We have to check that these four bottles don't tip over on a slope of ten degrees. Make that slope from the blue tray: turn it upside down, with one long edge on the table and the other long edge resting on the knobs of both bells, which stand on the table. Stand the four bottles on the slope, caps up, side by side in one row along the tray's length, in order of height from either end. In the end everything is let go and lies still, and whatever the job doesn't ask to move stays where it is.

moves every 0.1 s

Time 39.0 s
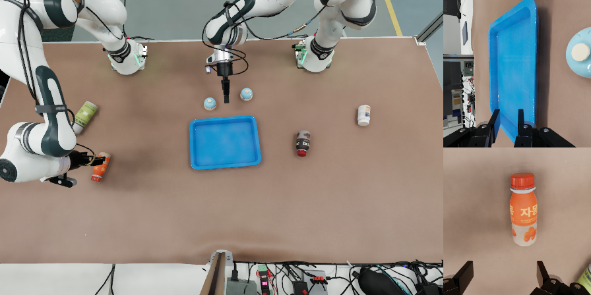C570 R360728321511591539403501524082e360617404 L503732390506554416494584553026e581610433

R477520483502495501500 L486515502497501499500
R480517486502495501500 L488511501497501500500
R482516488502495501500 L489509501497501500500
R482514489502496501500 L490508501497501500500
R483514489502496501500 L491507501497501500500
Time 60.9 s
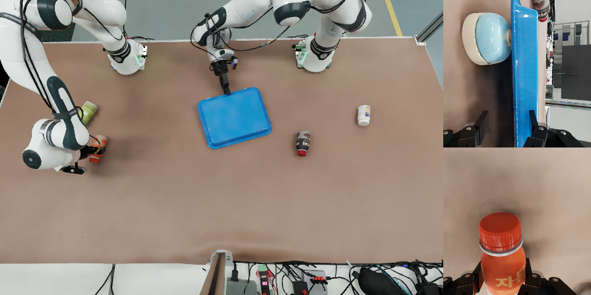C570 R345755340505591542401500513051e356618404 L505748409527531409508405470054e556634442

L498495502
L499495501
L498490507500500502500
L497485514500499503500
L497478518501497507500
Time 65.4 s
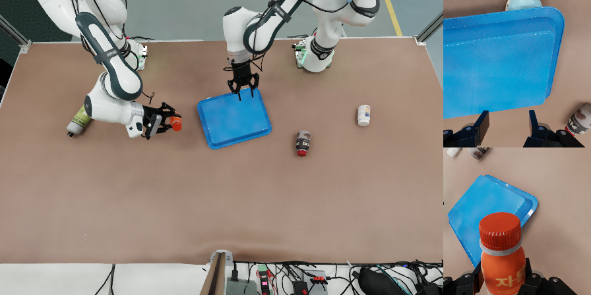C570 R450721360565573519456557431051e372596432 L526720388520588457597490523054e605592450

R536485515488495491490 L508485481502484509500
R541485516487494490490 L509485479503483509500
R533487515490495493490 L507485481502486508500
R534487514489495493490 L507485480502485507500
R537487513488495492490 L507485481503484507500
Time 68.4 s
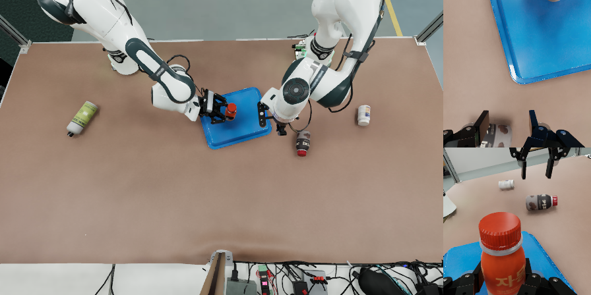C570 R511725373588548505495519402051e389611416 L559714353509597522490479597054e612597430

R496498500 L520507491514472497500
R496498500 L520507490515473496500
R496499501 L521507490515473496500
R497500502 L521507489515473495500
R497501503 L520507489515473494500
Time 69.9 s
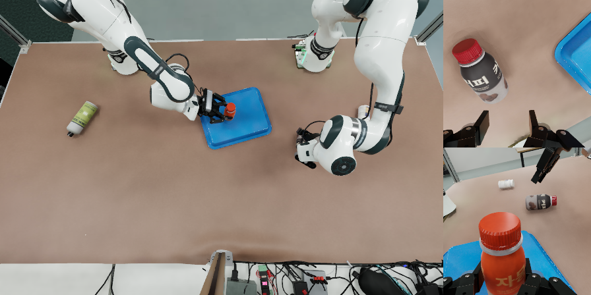C570 R509724373588548505495519402051e388610417 L591728348501577564414468540054e617617405

L506513485510488495500
L505511486509489495500
L504508487508490496500
L503507488507491496500
L502506489506492497500
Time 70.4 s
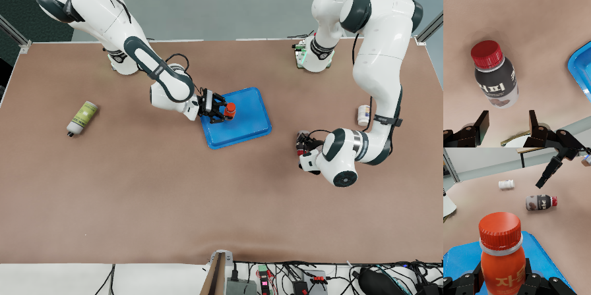C570 R510724373588548505495519402051e388610417 L594733346500572569409472530054e618624399

L501505490506493498500
L501504491506493498500
L501504491506493498500
L501504491505493498500
L500503492505494499500
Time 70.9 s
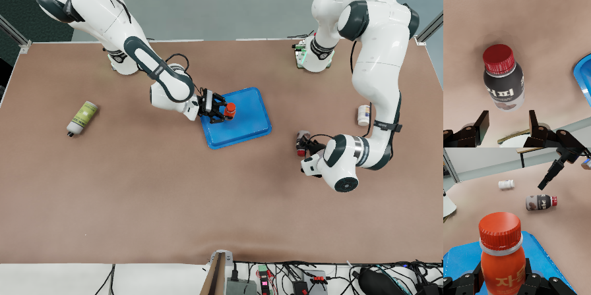C570 R510724373588548505495519402051e388610417 L596736344500570571406475525054e618629396

L498501494504495500500
L497499495504496500500
L496497495503496500500
L496497496503497501500
L496497496503497501500
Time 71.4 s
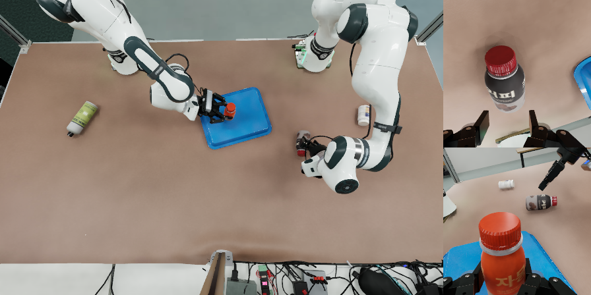C570 R510724373588548505495519402051e388610417 L596736344499569572406475523054e618630395

L497498495502497501500
L499499494
L499499494
L500498496
L500498498
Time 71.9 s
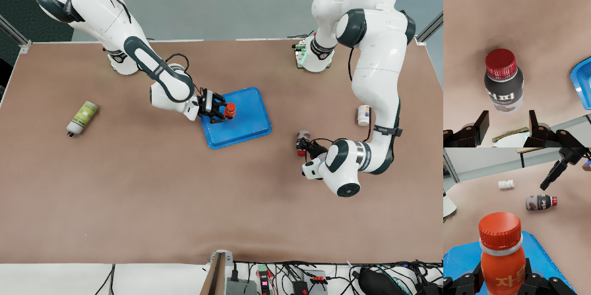C570 R510724373588548505495519402051e388610417 L596736343497568573406474520054e618633394

L500498500
hold
hold
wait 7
R500504500 L499507503500500500532
R500508501 L498514505500500500532
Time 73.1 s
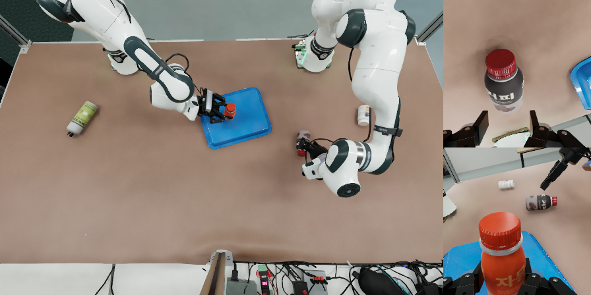C570 R509724373588548505495519402051e388610417 L596736343497568573406474520062e618633394

R500512502 L498523507500500500530
R500515502 L497531507499500500517
R501514501 L497527504499500500505
R502514500 L496527503
R502514499 L496525502
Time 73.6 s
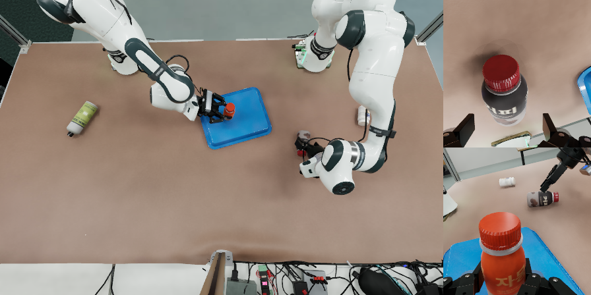C570 R509726374587549506495520402051e388611416 L596743346496567574405474519086e618634393

R503513498 L496524501
R503513498 L496521500
R503511498 L496519500
R504510498 L496518499
R504510497 L496517499
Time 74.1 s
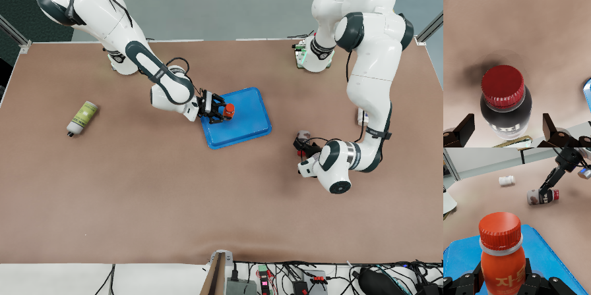C570 R508728374587549506495521402051e388611415 L596748348496567574405474519086e618635393

R504509497 L496517499
R504510497 L496517500
R504509497 L496515499
R505508497 L496513498
R505508497 L496510497
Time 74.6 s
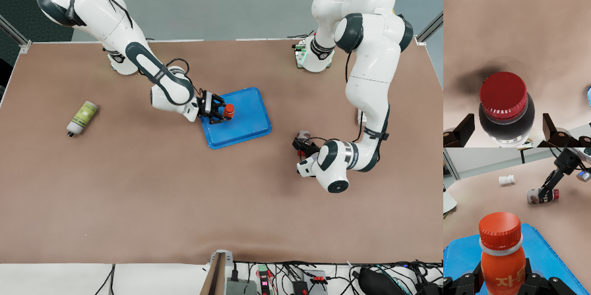C570 R508729374587549506495521402051e389612415 L596751349496567574405474519086e618636393

R505507497 L496509496
R505507497 L496508496
R505505497 L496508496
R504504497 L497507497
R503503498 L498505498
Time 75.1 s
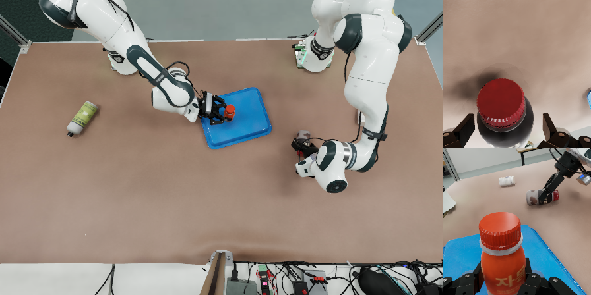C570 R509730374588547505495519402051e389613414 L595752349496568573405474519086e617636392

R501503500 L499503498
R499503500 L501501498
R498503501 L501500498
R498502501 L501499498
R498502501 L501499498
R498502501 L501499498
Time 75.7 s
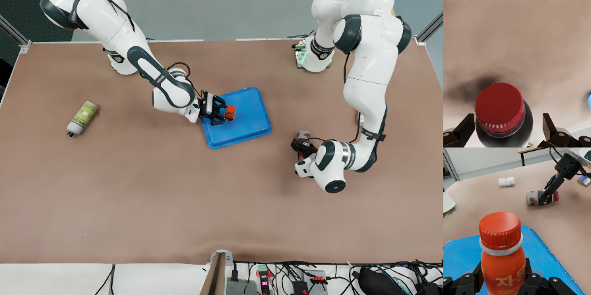C570 R510730374588547505495519402051e390613414 L594753348496568573405474520086e617636392

R498502501
R498502501
R498502501
R498502501
R498502501
R498502501
R498502501
R498502501
R498502501 L502499501
R498502501500501500537 L502499501501500500460
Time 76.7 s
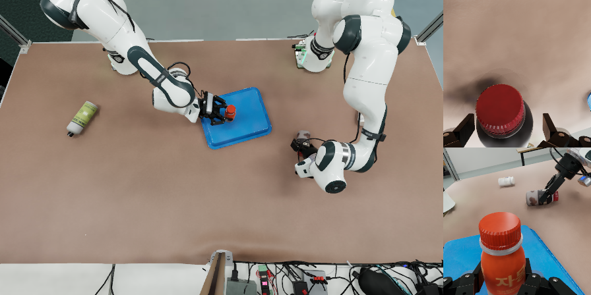C570 R510730374588547505495519402051e390613414 L594753348496568573405474520085e617637392

R498502501500501500537 L502499501501500500460
R498502501500500501537 L501499500500499500460
R499501502500499500530 L501500500500499500460
R500497501500499499517 L500500500500500500460
R501495500 L500500500500500500460
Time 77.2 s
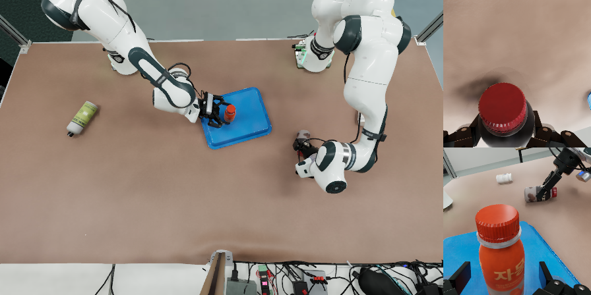C570 R509732374587549504494519402087e390614413 L594753348496568573405474519062e617637392

R501494500 L500500500500500500460
R501494500
R501494500
R500495500
R499495499
R499496499
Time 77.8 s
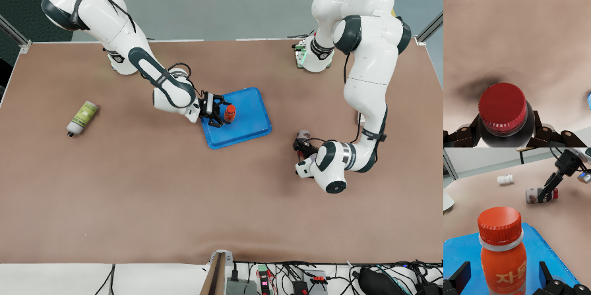C570 R510732374588548504494519402087e390614414 L594753348496568573405474519062e617637392

R498496498
R486490498 L499491501
R475484498 L498483501499500501490
R463478500503501501500 L495476502498500503490
R454475504505501503500 L493470504497501504490
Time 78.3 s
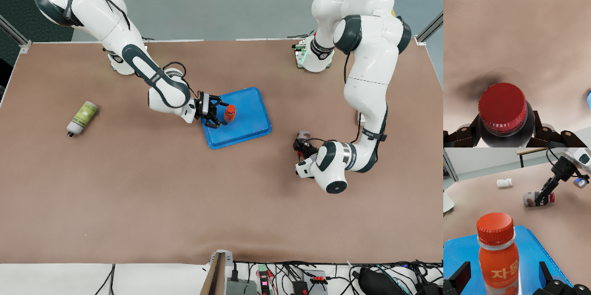C570 R505728371588547504495518402087e387611416 L594752347496568573406473520062e617636392

R457476507506502504500 L492468505497500504490
R456475510508502505500 L490465509496500506490
R456474511509503506500 L488464513496500507490
R454473511511503506500 L487463515495501507490
R463479510508503505500 L489470514496500506490
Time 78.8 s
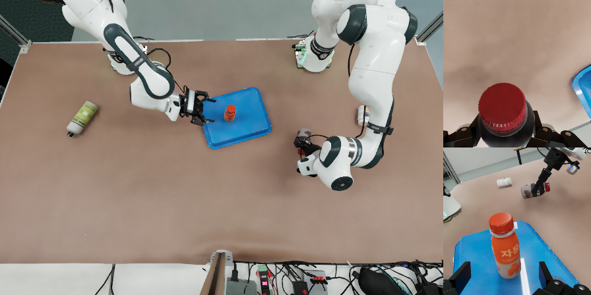C570 R491718371586550506492526404087e380601426 L592744347494571570408469523062e618630396

R461481509510504506500 L487470514494500507490
R458483509512505507500 L484470514493501508490
R454482508514506508500 L483468515492501509490
R449483506514507509500 L481467517492501510490
R447485506515508509500 L480467518491501511490
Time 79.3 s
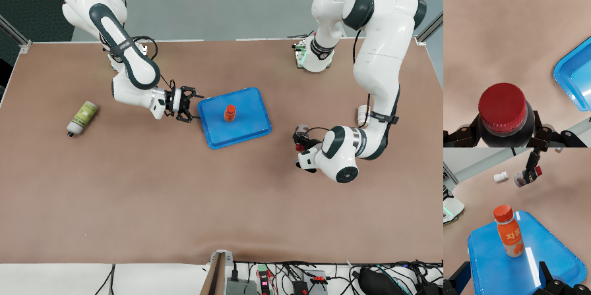C570 R476712372583556509484538409087e376595438 L587736348488574566412462527062e619621401

R446487507515508509500 L481469519490501511490
R446491508515508509500 L481472520490502511490
R446494508515509510500 L481474521490502510490
R447496507515509510500 L481476521490502510490
R462497506511507508500 L485480518492501507490
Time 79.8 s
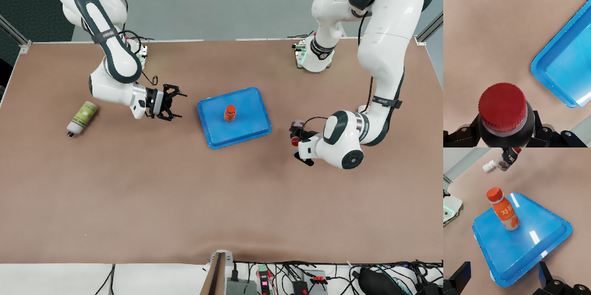C570 R457710373577563512472551419087e373591448 L580729351481578559418454535062e620612409

R462497506511507507500 L485482518492500507490
R460498506511508508500 L484483518491501508490
R454498505513509509500 L482483518490501510490
R463497504510508507500 L487484517492501507490
R462496504510508507500 L486485518491500507490
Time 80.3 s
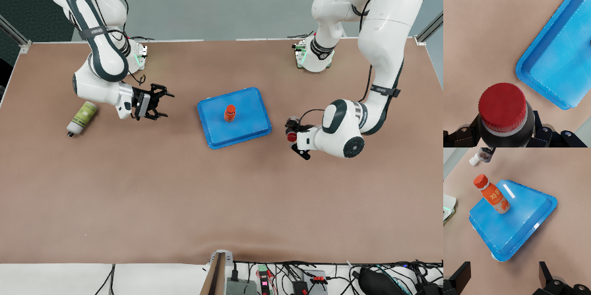C570 R443711373572567515461558428087e371590453 L575726354475581553424450541062e620606415

R460496504511508508500 L485486518491501507490
R454497505512509510500 L482486519489501509490
R464496503509508507500 L486487518491501506490
R463496503509508507500 L486487518491500506490
R461497504510509508500 L486487518490501507490
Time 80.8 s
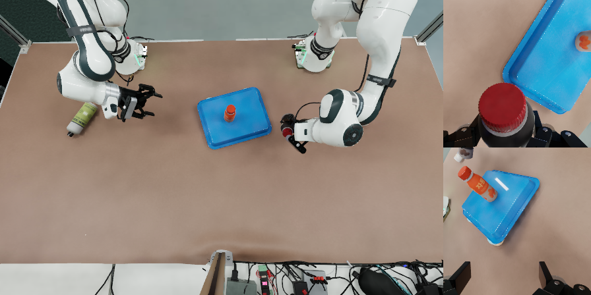C570 R428711374567572517450562440087e370589456 L569725357469583547430447547062e620602421

R455497504512510510500 L483488518489501508490
R465496503509508508500 L488489517491500506490
R464496503508509508500 L488489518491500506490
R461497503509509509500 L487488518490501506490
R455498504510510510500 L485488518489501507490
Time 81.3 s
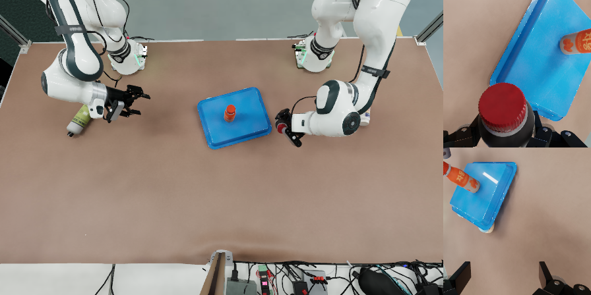C570 R413711375561576521438562453087e368589457 L562724360463583541437445554062e619599426

R465497502508508507500 L489488516491500505490
R464497501508509507500 L489488517490500505490
R462499501509509509500 L488488516489501506490
R456499501510511510500 L486488517488501507490
R467497499507508508500 L491490516490500504490
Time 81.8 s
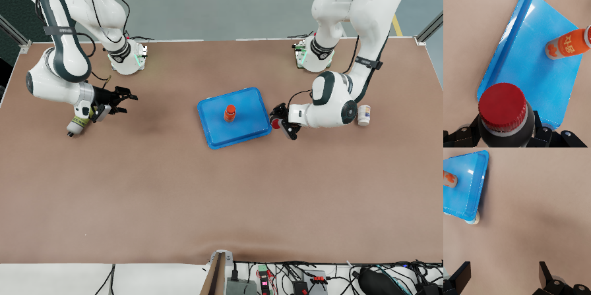C570 R398713376555580523427560467087e367589458 L556722363456583535443445561062e618596432

R466497497507509508500 L491490517490500504490
R463498497508509509500 L489489517489501505490
R457499497509511510500 L486489517488501506490
R468498496507508507500 L491490515490500504490
R466499495507509507500 L491490516489500503490
